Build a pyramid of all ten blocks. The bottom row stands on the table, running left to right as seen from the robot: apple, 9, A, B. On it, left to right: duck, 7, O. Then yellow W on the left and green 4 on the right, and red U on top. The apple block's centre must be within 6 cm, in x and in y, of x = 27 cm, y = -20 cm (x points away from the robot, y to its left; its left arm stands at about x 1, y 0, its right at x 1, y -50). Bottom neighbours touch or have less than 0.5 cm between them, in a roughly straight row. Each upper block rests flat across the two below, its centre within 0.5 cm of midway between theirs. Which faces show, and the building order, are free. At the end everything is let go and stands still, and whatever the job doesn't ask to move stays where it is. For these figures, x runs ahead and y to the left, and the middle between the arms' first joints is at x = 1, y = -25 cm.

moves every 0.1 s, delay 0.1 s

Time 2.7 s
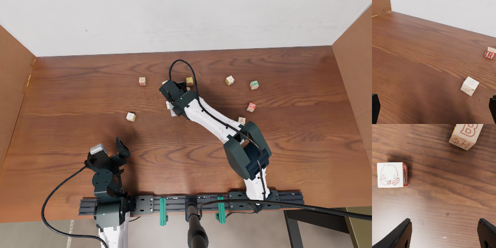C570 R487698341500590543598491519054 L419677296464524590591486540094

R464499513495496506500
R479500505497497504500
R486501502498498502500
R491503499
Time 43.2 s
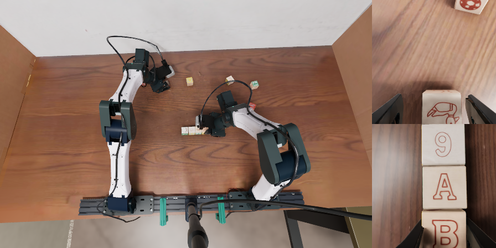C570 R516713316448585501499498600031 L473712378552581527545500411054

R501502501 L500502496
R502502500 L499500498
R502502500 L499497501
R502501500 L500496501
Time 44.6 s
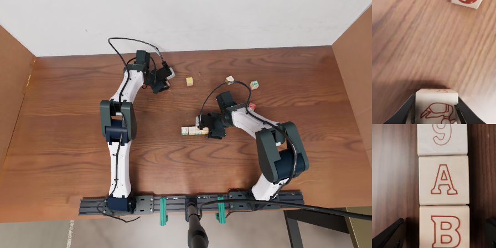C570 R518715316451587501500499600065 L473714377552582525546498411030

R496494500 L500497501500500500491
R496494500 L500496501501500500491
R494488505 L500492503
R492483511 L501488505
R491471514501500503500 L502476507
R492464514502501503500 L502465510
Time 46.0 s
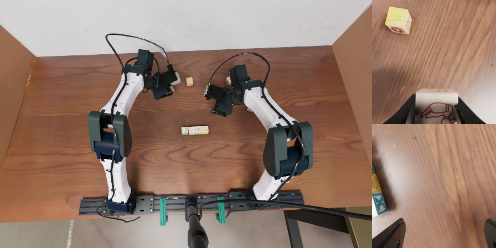C570 R526696341454587520536497593065 L481694354553583518534498406029

R555504571496545497500 L526504424500518498490
R555503572497545497500 L526502425501518498490
R550503562497541498500 L523500435501517498490
R546505549496536498500 L520501445501514498490
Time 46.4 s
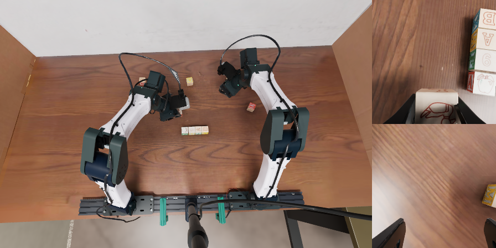C570 R540696366468588536571497570065 L490696328555583508517498401029

R535506533496527499500 L514501464501510498490
R527505523498520499500 L509502475500507498490
R519504512498512499500 L505502487499505498490
R515504506498508499500 L503502493499503498490
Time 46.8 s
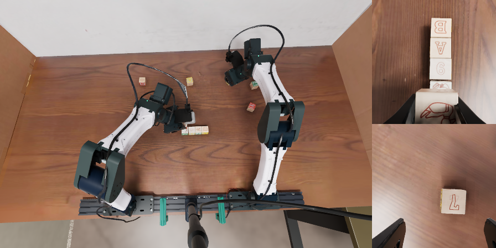C570 R547697377479589541587498550065 L495695316556583504508499400029

R513504503499505499500 L503502496499503498490
R512505502499504499500 L502502496499503498490
R511505502499503499500 L503502496499503498490
R511505502499503499500 L503502496499503498490
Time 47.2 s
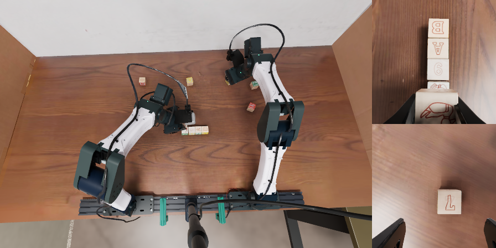C570 R548697377480589541588498547065 L495695316556583503507499400029

R510505502 L502502497
R506503501 L501502497
R502501501 L500502498
L500503499
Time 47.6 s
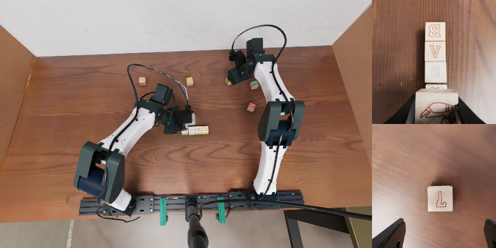C570 R550698378482590541589498545065 L496695315558582502505499400029

L500502500
L500502500
L500502500
L500502500
L500502500
L500502500
L500502500
L500502500
hold
R496509502499499500488 L501511499
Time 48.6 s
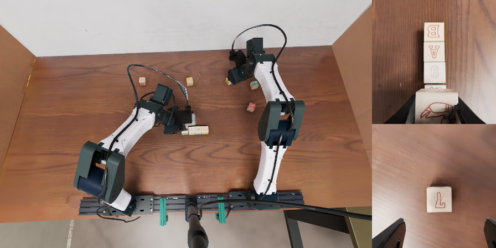C570 R551698378482589541589497545065 L496695315558581502504499400029

R494517504499498500488 L503520498500499501490
R493523505499498500494 L505525498
R494524507 L505526499498498502490
R493520507 L505521502499498502490
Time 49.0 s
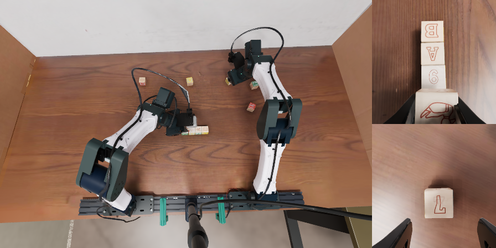C570 R551703379482590539589498545054 L498700315559581502503500400029

R492519506 L503517502499497502490
R492516505 L502513502499497502490
R493514504 L501510503499497501490
R494512503 L500507502499498501490
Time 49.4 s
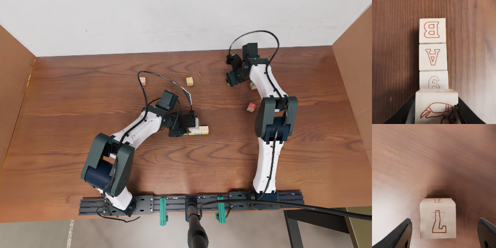C570 R550709381482590539589498545054 L500705315559581502503500400029

R494509503 L499505501499498502490
R494507503 L499503501
R494506502 L498503501
R494504502 L498503502
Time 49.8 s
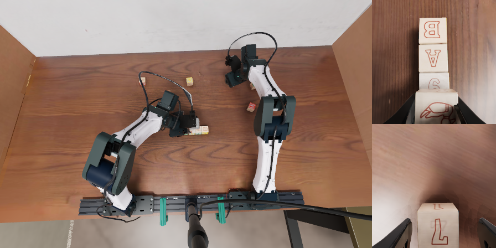C570 R549712381482590539589498545054 L500706315558581502503500400029

R495503501 L498503502
R495502501 L498502502
R495501502 L499501502
R495501502
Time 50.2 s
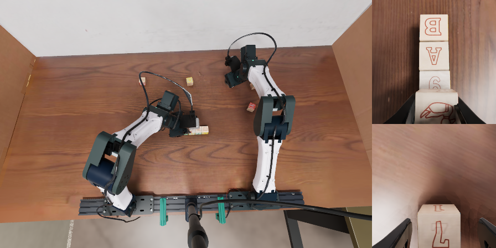C570 R549712382482590539589498545054 L500707315557582502504499400029

R496502501
R498502500
hold
R500502499
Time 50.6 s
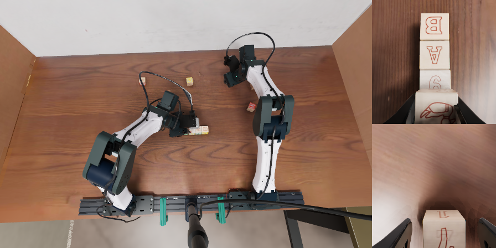C570 R548712382481590540589498546054 L499707315557582502505499400029

R500502498
R500502498
R500502498
R500502498
R500502498
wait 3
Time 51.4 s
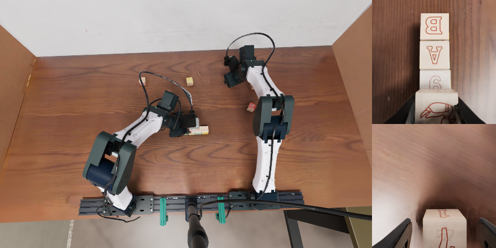C570 R548713382482590540589498546054 L499707315557582502505499400029

hold
hold
R500499500500500500466 L500499501500500500537
R500499500500500500466 L500499501500500500537
R500499500501500500483 L500499501500500499521
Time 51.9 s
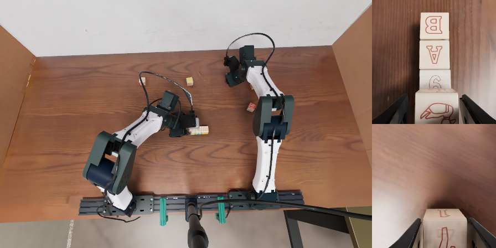C570 R548713382482590540589498546033 L499707315557582502505499400054

R500499500501500500491 L501497501
R500499499500500500491 L501497501
R500499498499500500492 L501497501
R500494501 L503492506
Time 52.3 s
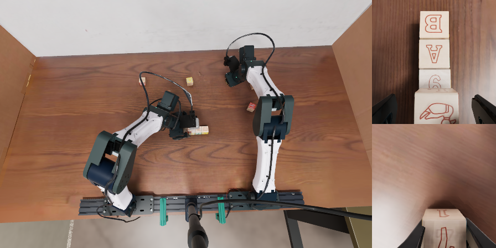C570 R548713382482590540589498546029 L499707315557582502505499400065

R500489504 L505487511500499499500
R499476507 L506477511
R499465511 L506472508
R495456505504497500490 L498466510500495500500
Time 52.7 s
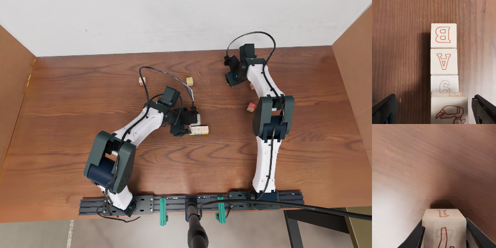C570 R548710381482591537589499546029 L501702318557582502505498400065

R490452497504493500490 L490460516500490500500
R479452477504485500490 L475469529500480501500
R469441467508477501490 L461476545502470502500
R459444453509470502490 L448485557500460503500
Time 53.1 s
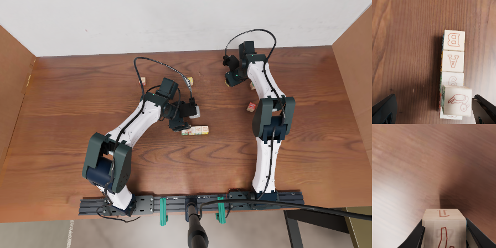C570 R545705375481593530586501551029 L497695323555583505516495401065

R453456445509465503490 L442489562499455504500
R451474439507462503490 L439493566497452504500
R451483437506461503490 L437502566495450504500
R451484437506461503490 L436513564493449505500
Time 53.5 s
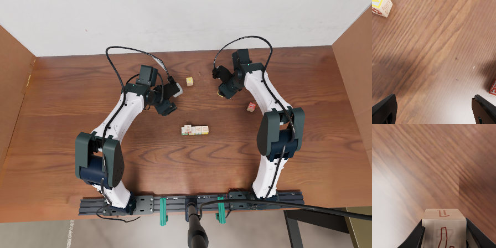C570 R533697354471593523565501576029 L479691344545584528557497418065

R451482438507461504490 L435517562493449505500
R451481439508461505490 L434515563494448505500
R451482439507462505490 L432512563495447505500
R458483447507466506490 L438510553496453504500
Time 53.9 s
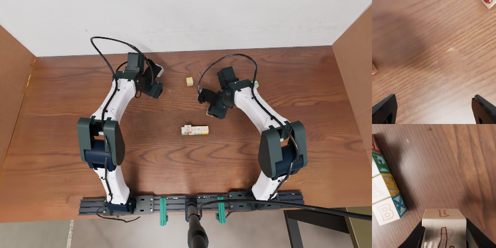C570 R519697330464593510532503595029 L460695366524588540590496456065

R464484455506471506490 L446508545497458504500
R475485471505479505490 L460504530498469503500
R482485481505485505490 L471502521499477503500
R489486491504491505490 L481501510499486503500
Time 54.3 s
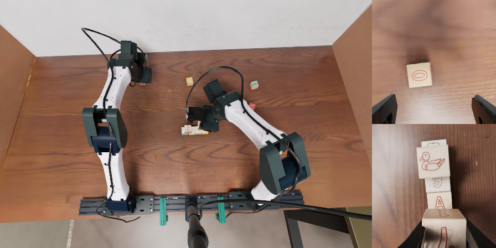C570 R510697316461592501505501600029 L445697380506590543600497492065

R494486496503495505490 L487502505500491502500
R495485499503496505490 L489503501500495502500
R495485500503497504490 L490504500499496502500
R495486500503497504490 L491504500499497502500
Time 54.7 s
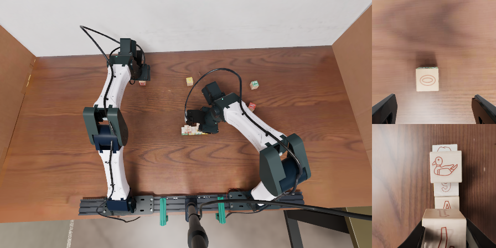C570 R509697314460592500501501600029 L444697382503590543600497499065

R495486500503497504490 L491504500499497502500
R496487500503498504490 L492504500499497502500
R497491500502499503490 L495503500
R498495500 L498502500
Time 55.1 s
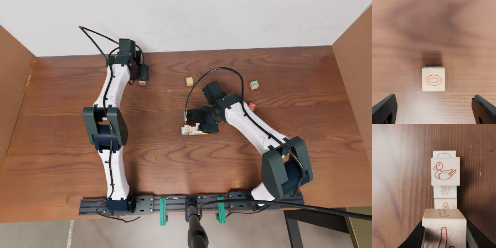C570 R508694314458591501499498600029 L441697382501591542600498502065

hold
hold
hold
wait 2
R500510498 L501508503500501500489
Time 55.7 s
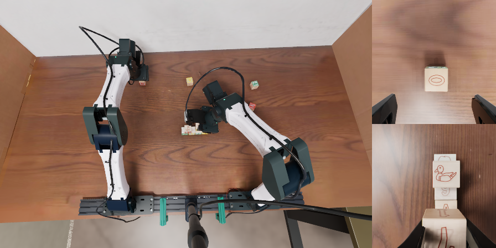C570 R508693314457590501499498600029 L441698382500591542600499502065

R500519496 L501517506501501500489
R500526494 L502523509501501500494
R500528492 L502526506
R498525497 L501527503
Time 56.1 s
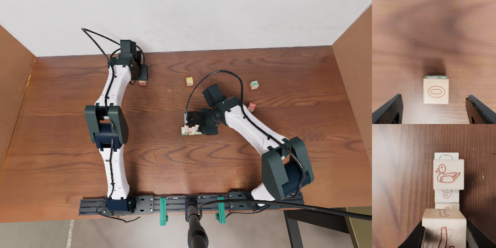C570 R507697313456590502498496600029 L441701385500590544600499502054

R497523500497500499490 L501524504
R495521503497501499490 L501520503
R494521504496501499490 L501516503
R493517505497501499490 L501510504
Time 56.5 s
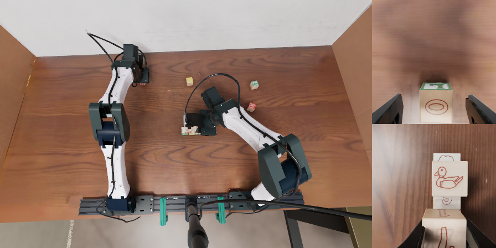C570 R506701314455589503497496600029 L441709386500591542600499502054

R492514507 L501508503
R493509508 L501506503
R495506508 L501504503
R496506506 L501502503
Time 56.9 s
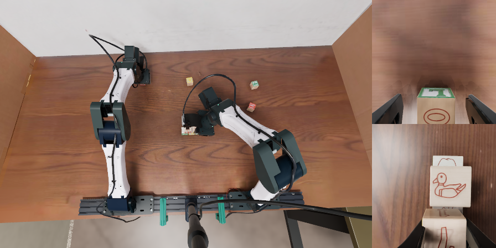C570 R505704314456590501496497600029 L441712386500591542600499502054

R497507506 L502501503
R497507505 L501500503
R497507505 L501499503
R498506503 L501499502
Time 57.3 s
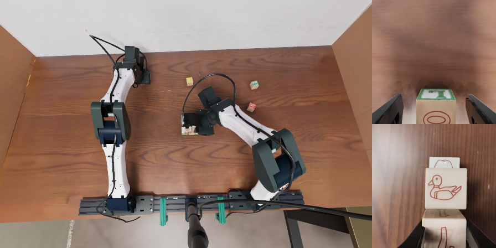C570 R504704315456590501497497600029 L441712386500591542600499502054

R499503502 L501499502
hold
hold
hold
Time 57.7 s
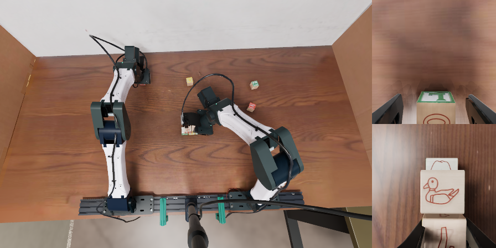C570 R504705315456590501498498600029 L441712387500590543600499502054

hold
hold
R500500500500500500537 L501501499499500500465
R500500500500500500537 L501501499499500500465
R500500500500500500522 L500501499499500500485
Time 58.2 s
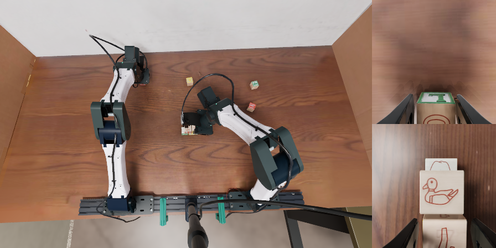C570 R504705315456590501498498600054 L441712387500590543600499502032

L501501499499500500492
L501501500499500500492
L500501500499500500492
R498495505 L503495503
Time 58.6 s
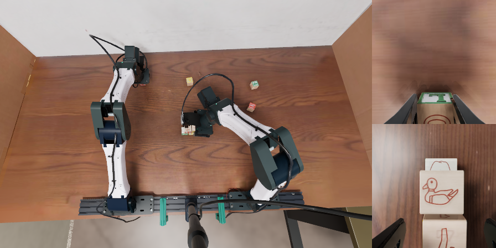C570 R504705315456590501498498600065 L441712387500591542600499502029

R495490510 L505490505500501500490
R494478509 L504478507
R496471505 L502467507
R505465507499504499500 L501454506503500500490
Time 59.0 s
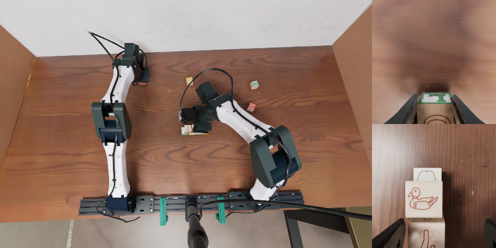C570 R502701319456590501498498600065 L441709387500592540600499502029

R513462509500507500500 L500447506504500500490
R532472519500516499500 L500445500504500500490
R548480528501524499500 L500447494504500500490
R564486536501531498500 L506457489502504500490
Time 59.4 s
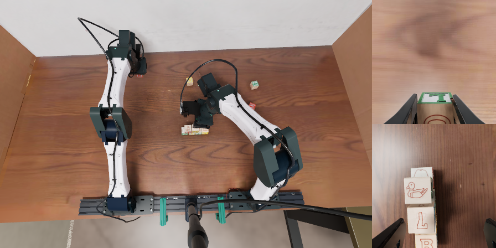C570 R505693323457590503506500600065 L441693387500591541600499502029

R571487538500534498500 L513458488503508500490
R574489540501536497500 L530463482505517500490
R574492542501537497500 L546469473506526499490
R573500541499537497500 L563471455505535499490
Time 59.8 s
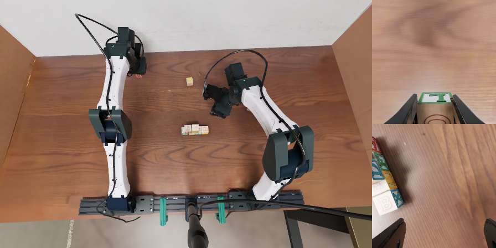C570 R527691336461591517541500591065 L444689383502592538600500495029

R573509541498538497500 L571472443504541498490
R575516539496538497500 L572477436503544498490
R575518538496539497500 L571480435504544498490
R576515540497539497500 L570483435504544498490
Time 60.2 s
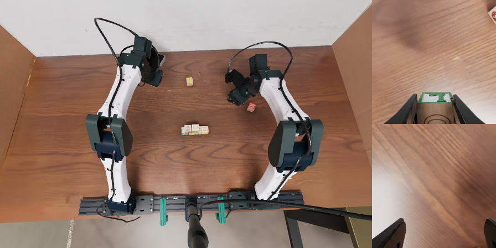C570 R548693351472591530573500568065 L466686366517592535590500457029

R577513539497539497500 L569484434504544497490
R568509533497535497500 L569485434504545497490
R559506525497531497500 L567487433503545496490
R541504513497522498500 L567501432503544496490
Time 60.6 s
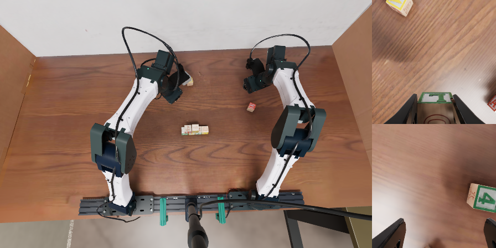C570 R569697367487592537593499537065 L489686346531592523562499422029

R530502507497516498500 L565515430502544496490
R519503500497510499500 L556517438502538496490
R514503498497507499500 L546513447501533497490
R511504495497505499500 L531504463501523497490
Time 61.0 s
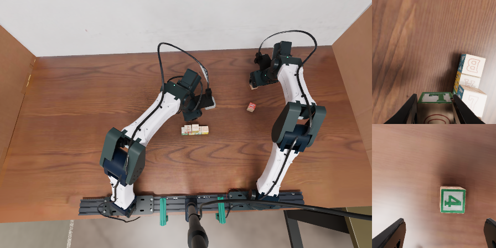C570 R576697371492592538597499524065 L511692327539592508523499403029

R511503495498504498500 L520501474501517497490
R510503495498503498500 L510502483500510497490
R510504494497503498500 L505502489499506498490
R508503495498502499500 L502502490498503498490
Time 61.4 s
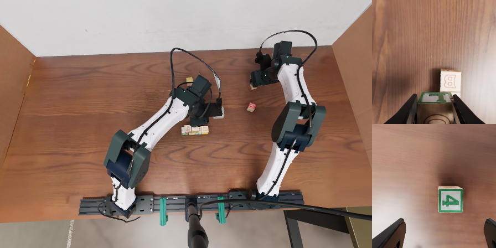C570 R576697371493593537598498522065 L517692321541591504508501400029

R506503496 L502502490498503499490
R502502498 L502502490497502499490
R500502498 L502502490498502499490
R499502498 L501502491498502499490
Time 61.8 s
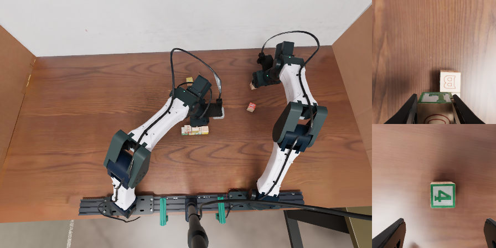C570 R579698370495593537598498520065 L517692320542591504506501400029

R499502499 L501500494
R499502499 L501496498
R499502499 L501496500
R499502499 L500496500
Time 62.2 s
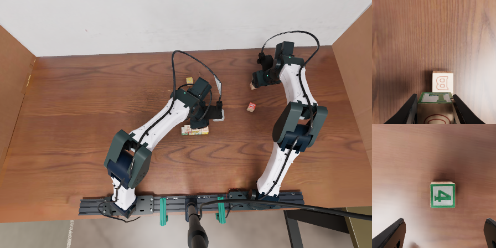C570 R579698370495593537598498520065 L517694318542591501505499400029

R499502499 L500496500
R499502499 L500496500
R499502499 L500496501
R499502499 L501496501
L500496501
R499501499 L500496500
L500496500
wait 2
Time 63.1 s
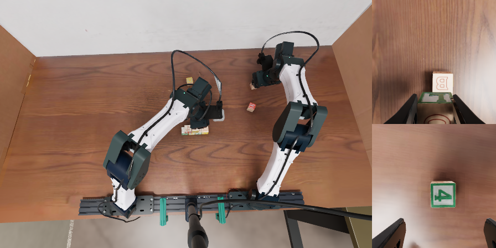C570 R579698370495593536598498520065 L518692318543590502505499400029

hold
hold
R498509503500499500489 L501511500
R497517506500498500489 L503521499500499500490
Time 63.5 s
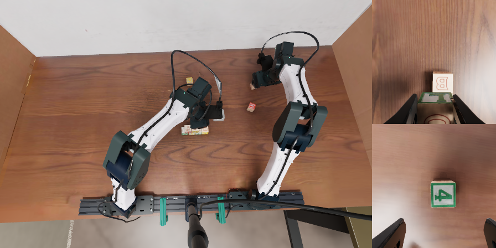C570 R578698370495593536598498520063 L518692319543590502505500400029

R497524509500498500494 L501528497
R498524510 L498530495
R499519510 L495527495497498501490
R498515510 L494525495497498502490
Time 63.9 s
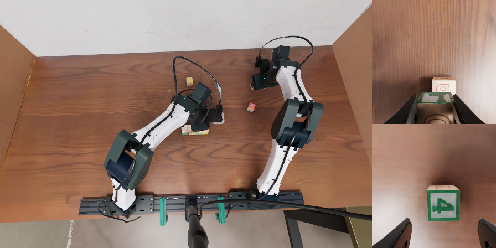C570 R579706371494594534598499520055 L519699318545589504504502400029

R497511510 L494520495497498502490
R497510509 L495515497497498501490
R496507509 L497510498497498501490
R496505508 L498507499498498501490
